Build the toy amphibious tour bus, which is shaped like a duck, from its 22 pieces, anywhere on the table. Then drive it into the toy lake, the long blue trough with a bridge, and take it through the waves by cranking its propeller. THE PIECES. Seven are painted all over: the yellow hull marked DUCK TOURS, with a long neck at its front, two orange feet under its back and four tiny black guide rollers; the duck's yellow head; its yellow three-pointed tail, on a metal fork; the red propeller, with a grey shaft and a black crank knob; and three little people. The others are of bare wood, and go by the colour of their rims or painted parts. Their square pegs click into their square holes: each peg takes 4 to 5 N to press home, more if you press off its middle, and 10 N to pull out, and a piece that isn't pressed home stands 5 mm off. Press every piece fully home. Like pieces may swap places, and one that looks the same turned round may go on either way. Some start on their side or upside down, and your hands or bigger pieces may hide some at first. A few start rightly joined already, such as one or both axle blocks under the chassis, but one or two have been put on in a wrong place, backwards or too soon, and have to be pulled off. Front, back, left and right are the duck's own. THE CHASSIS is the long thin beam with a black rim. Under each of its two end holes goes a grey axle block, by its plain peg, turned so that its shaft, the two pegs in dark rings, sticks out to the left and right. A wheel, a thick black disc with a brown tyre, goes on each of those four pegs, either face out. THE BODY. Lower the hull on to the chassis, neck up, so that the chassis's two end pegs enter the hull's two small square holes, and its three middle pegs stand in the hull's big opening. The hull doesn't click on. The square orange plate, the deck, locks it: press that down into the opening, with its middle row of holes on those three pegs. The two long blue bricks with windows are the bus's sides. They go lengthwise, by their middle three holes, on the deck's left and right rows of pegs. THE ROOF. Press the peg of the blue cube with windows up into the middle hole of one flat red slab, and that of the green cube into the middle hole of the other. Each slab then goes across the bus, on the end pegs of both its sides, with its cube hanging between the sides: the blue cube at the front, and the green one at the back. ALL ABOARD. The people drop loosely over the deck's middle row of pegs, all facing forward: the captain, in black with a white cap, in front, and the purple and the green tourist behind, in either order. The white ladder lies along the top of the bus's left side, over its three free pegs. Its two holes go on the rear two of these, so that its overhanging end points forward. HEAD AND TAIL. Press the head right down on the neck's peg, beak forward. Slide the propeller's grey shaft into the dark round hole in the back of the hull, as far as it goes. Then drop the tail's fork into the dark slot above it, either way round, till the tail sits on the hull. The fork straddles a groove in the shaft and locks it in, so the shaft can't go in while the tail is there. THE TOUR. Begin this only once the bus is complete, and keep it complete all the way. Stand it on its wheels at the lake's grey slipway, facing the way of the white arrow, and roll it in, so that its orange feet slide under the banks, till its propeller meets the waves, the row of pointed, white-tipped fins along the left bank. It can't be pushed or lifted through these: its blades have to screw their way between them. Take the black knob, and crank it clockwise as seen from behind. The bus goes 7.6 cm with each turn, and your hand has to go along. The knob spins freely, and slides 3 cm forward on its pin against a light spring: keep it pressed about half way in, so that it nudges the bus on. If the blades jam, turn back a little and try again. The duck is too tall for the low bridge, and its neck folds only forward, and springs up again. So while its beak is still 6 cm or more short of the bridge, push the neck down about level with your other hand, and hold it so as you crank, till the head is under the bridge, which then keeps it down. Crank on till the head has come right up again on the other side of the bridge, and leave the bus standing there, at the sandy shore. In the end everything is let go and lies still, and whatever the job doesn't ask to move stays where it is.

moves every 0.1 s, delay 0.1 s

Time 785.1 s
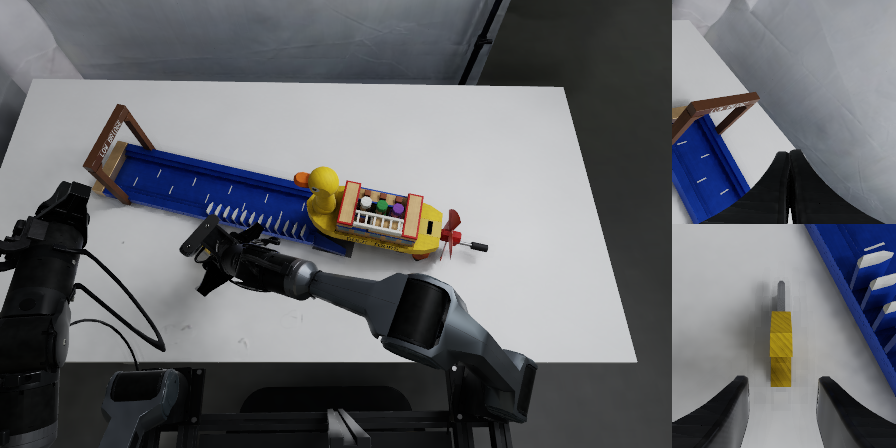C568 R448693315454581535560499580036 L413622315475532592560431540000

L499502502
L499502502
L499501502
L499500502
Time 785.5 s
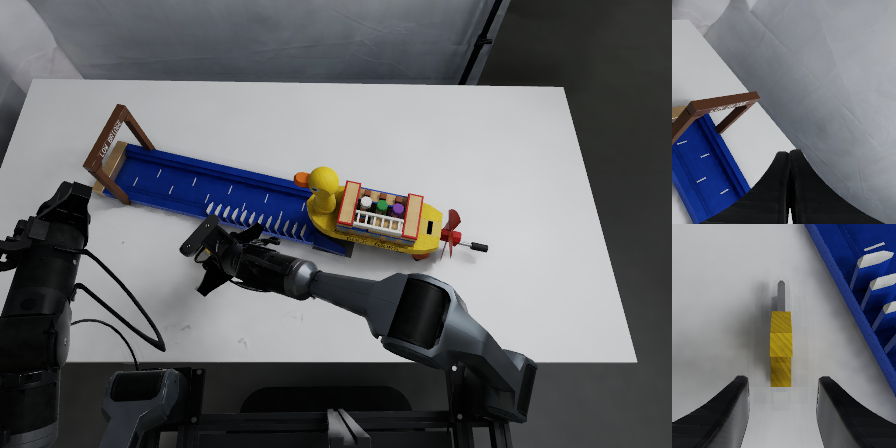C568 R448693315454581535560499580036 L413622315475532592561431540000

hold
hold
hold
hold
